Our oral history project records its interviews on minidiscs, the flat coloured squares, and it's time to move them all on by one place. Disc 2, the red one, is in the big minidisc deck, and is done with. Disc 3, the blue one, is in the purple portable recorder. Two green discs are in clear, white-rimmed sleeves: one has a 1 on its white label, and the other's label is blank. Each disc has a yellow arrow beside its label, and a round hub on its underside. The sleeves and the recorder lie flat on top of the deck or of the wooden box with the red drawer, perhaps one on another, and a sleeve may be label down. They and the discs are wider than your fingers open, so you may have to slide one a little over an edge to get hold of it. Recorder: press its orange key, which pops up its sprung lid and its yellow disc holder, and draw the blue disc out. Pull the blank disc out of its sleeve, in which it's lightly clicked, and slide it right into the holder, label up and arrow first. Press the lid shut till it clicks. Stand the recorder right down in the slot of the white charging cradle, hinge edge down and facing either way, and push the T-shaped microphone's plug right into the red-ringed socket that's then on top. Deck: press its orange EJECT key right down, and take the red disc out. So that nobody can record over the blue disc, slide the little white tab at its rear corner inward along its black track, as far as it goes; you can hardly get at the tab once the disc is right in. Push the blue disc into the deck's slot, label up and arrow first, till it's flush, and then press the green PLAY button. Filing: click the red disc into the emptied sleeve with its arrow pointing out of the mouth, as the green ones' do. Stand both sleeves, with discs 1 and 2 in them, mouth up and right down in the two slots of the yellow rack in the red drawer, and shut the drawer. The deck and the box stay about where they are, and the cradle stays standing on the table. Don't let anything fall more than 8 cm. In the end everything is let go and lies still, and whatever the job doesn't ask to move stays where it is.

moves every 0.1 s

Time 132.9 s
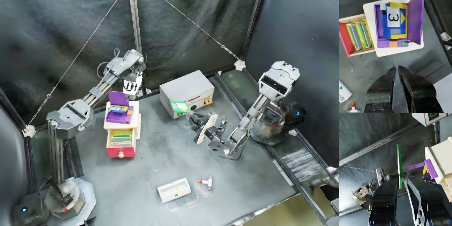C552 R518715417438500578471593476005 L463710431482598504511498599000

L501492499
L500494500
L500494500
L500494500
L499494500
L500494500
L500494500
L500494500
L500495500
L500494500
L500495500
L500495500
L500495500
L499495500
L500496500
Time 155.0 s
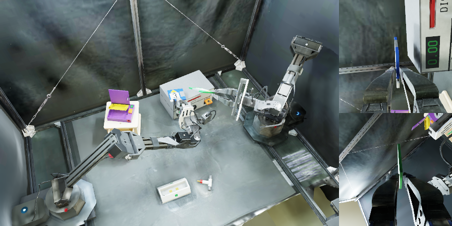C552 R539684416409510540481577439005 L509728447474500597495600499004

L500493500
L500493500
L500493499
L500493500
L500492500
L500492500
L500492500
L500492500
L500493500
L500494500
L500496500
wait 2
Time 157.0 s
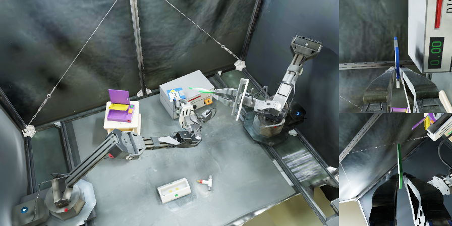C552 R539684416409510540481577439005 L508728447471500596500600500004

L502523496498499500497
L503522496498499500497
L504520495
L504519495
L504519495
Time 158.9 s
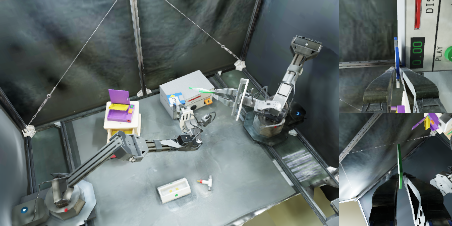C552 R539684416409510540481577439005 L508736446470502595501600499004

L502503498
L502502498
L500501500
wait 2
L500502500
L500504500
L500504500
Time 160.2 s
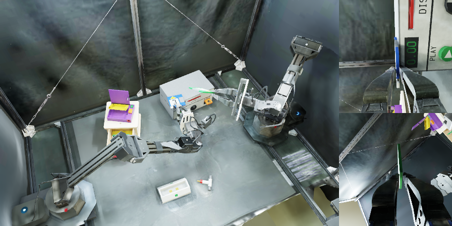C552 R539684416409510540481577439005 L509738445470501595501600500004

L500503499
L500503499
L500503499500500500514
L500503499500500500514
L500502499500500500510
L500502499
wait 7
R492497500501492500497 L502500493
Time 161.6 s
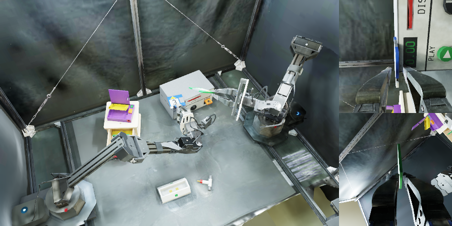C552 R539683416408510539482577439005 L509738445470501595502600500016

R485495498502484499497 L504499486
R480496499503480498497 L506498481
R479498499503479497497 L507497479
R480501498503479497497 L506493472499503499517
R481503497503479498497 L504488466498504497517
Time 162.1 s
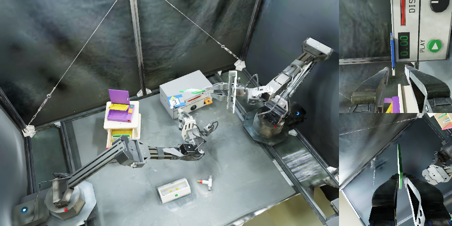C552 R530681415401511511502579438005 L511740436471501596500600499027

R488504497503485498497 L503484473499504496510
R490505497503487498497 L503480471498505495500
R490506495502486498497 L501480469498505495500
R488506498502486498497 L501477464497506494500
R492505499501490498497 L502481473498505496500
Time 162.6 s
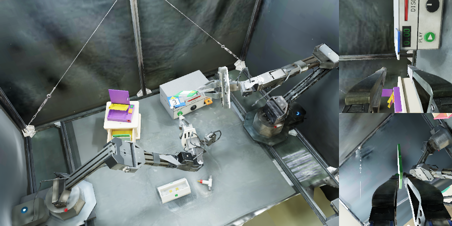C552 R525682415401513492515581443005 L513735421479506598506600495032

R491505497501490498497 L500481473498506495500
R490503494501489496497 L497481470497507494500
R492502497502492497497 L497483480497505495500
R497499500501497499497 L500488488499503497500
R499498498 L499494498
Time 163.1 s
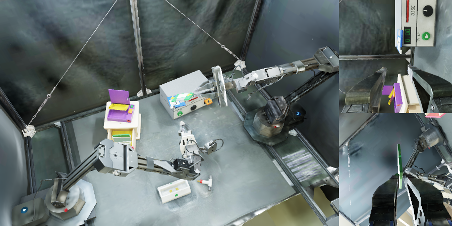C552 R522684414403517482524582448005 L513731412487509599510599492032

R500497499 L497495503
R500497499 L498495503
R500497499 L498495503
R500497499 L498494503
R500497499 L498494503
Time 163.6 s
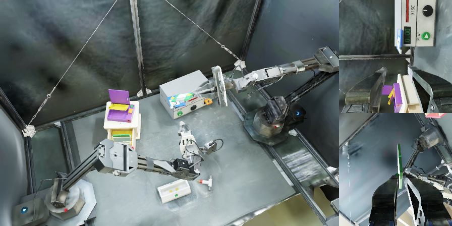C552 R522684414403517482524582448005 L513731412487509599510599492032

R500497499 L498494503
R500497499 L498495503
R500497499 L498496503
R500497499 L498498502
R500498499 L498499502
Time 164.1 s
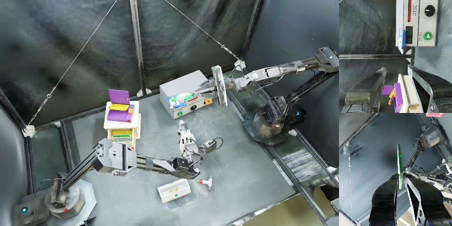C552 R522683414403517482524581447005 L513729412487509599511599492032

hold
hold
hold
L501500499
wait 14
R495503499500494500497 L498494486498504498500
R491505499501490499497 L497489473497508496500
R491503502498492500497 L498488475497507496500
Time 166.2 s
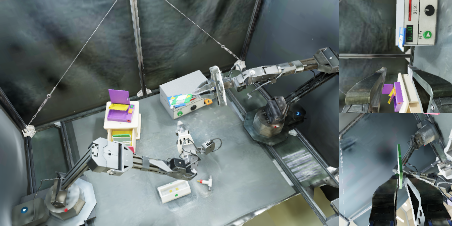C552 R521684412405519476528583452004 L511728410489511599513599491032

R493499505495497501497 L501493482498505498500
R492500501497494500497 L498493479497506497500
R488504500499489500497 L495489471496508495500
R490504503500491500497 L496489473497507496500
R495501503500496500497 L500495482499505499500
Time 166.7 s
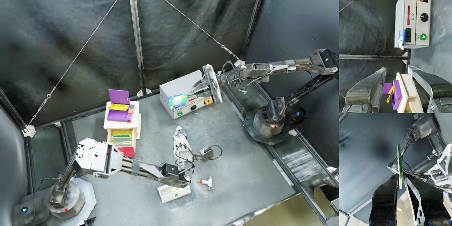C552 R517685413408518465534582453004 L511723400499515599518597485032

L499500494
R493502500500494500497 L494495487497506497500
R488506499501488499497 L489489474495511494500
R486506502501487499497 L489485469495512493500
R484507502502485499497 L486485466494515493500
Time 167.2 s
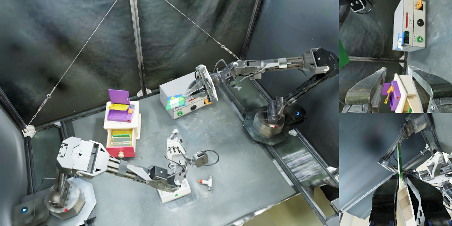C552 R513687412414520452541582460004 L508718392512520597523595478032

R483510500502483498497 L480486469493516492500
R487507501501487499497 L484490479495512494500
R487508501501486499497 L481492484495513494500
R483509501502483499497 L475492487495516493500
R481513501502481499497 L468490492494519491500
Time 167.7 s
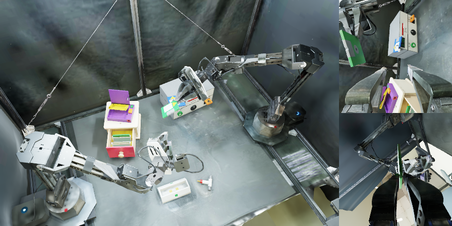C552 R506693411430524433552581475004 L498711385535525590530588464032

R481513502502480499497 L465491498493519492500
R487508501501486500497 L475498501495513496500
R490506501500489500497 L475503510496510497500
R491505502500490501497 L476506515497509498500
R491505502501490501497 L476506517497508498500
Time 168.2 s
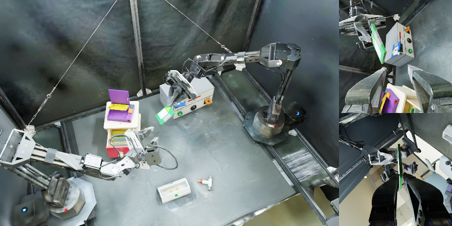C552 R501699410447528420559580489005 L487707387554526580532582452032

R492504503501492500497 L480507514498507499500
R494501502500494501497 L485509509498506500500
R494501502500494501497 L492511505499504502500
R494502502500494501497 L498512502499502503500
R494502502500494501497 L501512500499501503500
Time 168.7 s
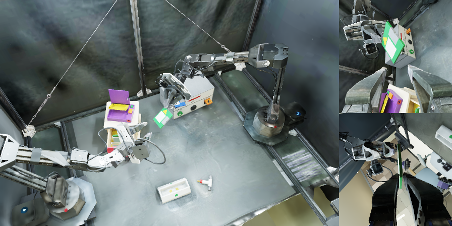C552 R497703410457530415561579497005 L482706390560525576532580449032

R495501502499495501497 L501512500499500503500
R496500502499495501497 L500512500499500504500
R496499502500495501497 L500512500500500504500
R496499501500495502497 L500512500500500504500
R497498501499497501497 L501512500500500504500
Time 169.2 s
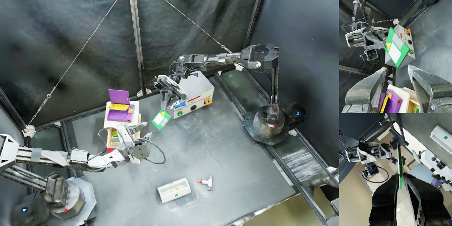C552 R495706410464531412562579503005 L482706390560525576532580449032

R499495501 L501513500499500504500
R500493502 L501513500499500504500
R500492502 L501513500499500504500
R500493501 L501513500499500504500
R500493501 L501513500499500504500
R500493501 L501512500500500504500
R500493501 L501512500500500504500
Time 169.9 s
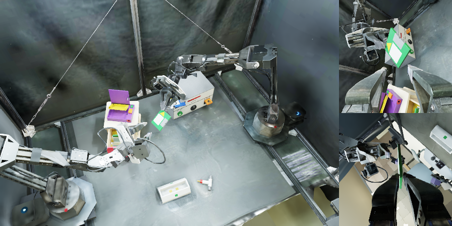C552 R495706410465531412562579504005 L481706390560525576533579449032

R500493501 L501512500500501504500
R500493501 L501512499499501504500
R500493501 L502513499499501504500
R500493501 L501512500499500504500
R501494501 L501512501500500504500
R500493501 L501513500500500504500
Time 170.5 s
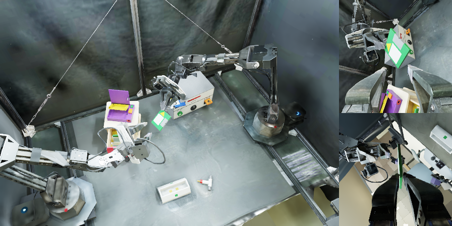C552 R495706410465531412562579504005 L482706390560525576532579448032

R500493502 L501512501500500504500
R500493501 L501513500499500504500
R500493501 L501513500499500504500
R500493501 L501513500499500504500
R500493501 L501513500499500504500
R501495501 L501512500500500504500
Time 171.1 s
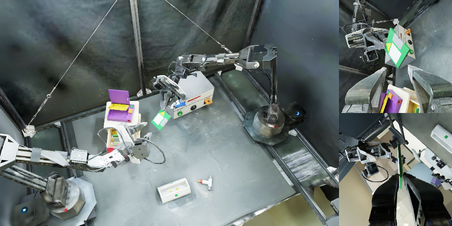C552 R495705410465531411561579503005 L482706390560524576533579449032

R501495501 L501513500500500504500
R501496501 L501513500500500504500
R501497501 L501513500499500504500
R501497501 L502514499499500504500
R501497500 L502514499499500504500
R501497499 L502513499499501504500
R501497499 L502513499499501504500
R501498500 L501513499499501504500
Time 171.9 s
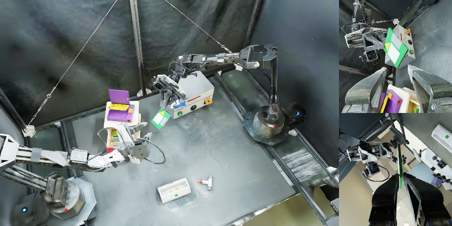C552 R495705411464530411561579502005 L482706390560524576533579449033

R501498499 L501512500499500504500
R501498499 L501513500499500504500
L501513500500500504500
L501512500500500504500
L501512500500500504500
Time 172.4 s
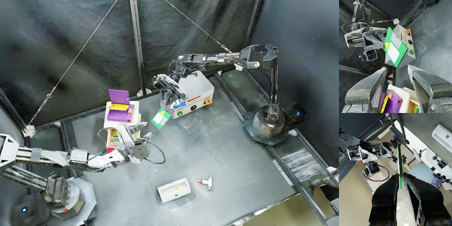C552 R495704411464530412561579502005 L481705390560524576533580449033

L501513500499500504500
L501513500499500504500
L501513500499500504500
L502513500499500504500
L504515501505496501500
L506515502510491497500
L509516500514489496500
L509516499516489496500
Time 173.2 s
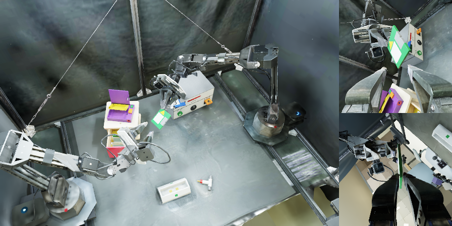C552 R495704411464530412561579502005 L483707392552511585545581462033

L509515499516488496500
L508513500516488495500
L509511500516488494500
L510510499516488493500
L510509502514489495500
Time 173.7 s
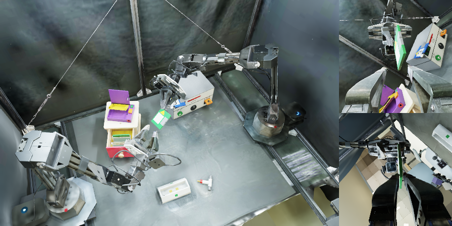C552 R495704411464530412561579502005 L485710393534485593560580491033

L509507504511492497500
L507505507506496499500
L505505510503498501500
L504504511
L504504510
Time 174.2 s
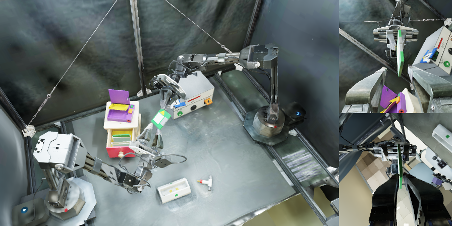C552 R495704411464530412561579502005 L488709396529477593563578500033

L503506507
L503506507
L503506508
L504506508
L503507506499499503500
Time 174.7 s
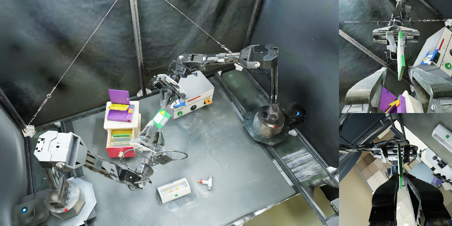C552 R495704411464530412561579502005 L489708399529476593563577500033

L502507503499499503500
L502507501500500503500
L501507501500499503500
L500507501500499503500
L500507501500499503500
L500508501500499503500
L500508501500499503500
L500507501500499503500
L501507501500499503500
L500508501500499503500
L500508501500499503500
L500507501500499503500
L501508501500499503500
L500507501500499503500
L500507501500499503500
L500507501500499503500
L500507501500499503500
L500507501500499503500
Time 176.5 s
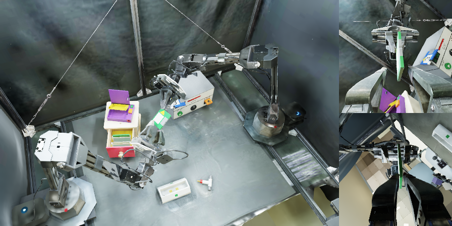C552 R495704411464530412561579502005 L489709399529477593563578500033

L500506501
L500504501
L500502501
hold
hold
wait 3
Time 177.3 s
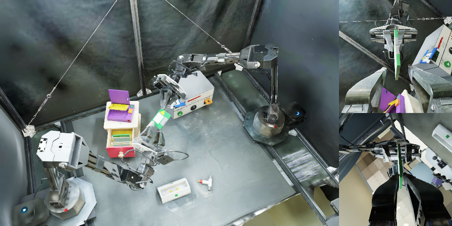C552 R495704411464530412561579502005 L489710399529477593562579500033

L500500500500500500467
L500500500500500500467
L500500500500500500481
hold
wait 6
R500500500500500500522
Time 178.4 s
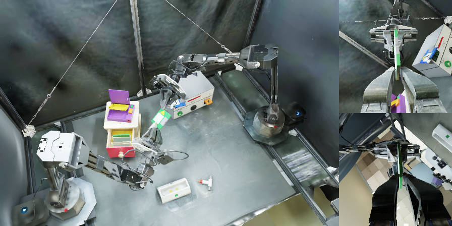C552 R495704411464530412561579502004 L489710399528477593561579501004

R500500500500500500522
R500500500500500500516
hold
hold
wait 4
R505497511
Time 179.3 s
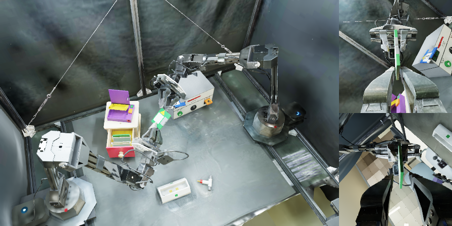C552 R495704411464530411561579502024 L489710399528477593561579501004

R509493522
R509488522498504497476
R505485515495508493476
R500485498493512489488 L490501502495497506497
R494487485491514487500 L480502504490493512497
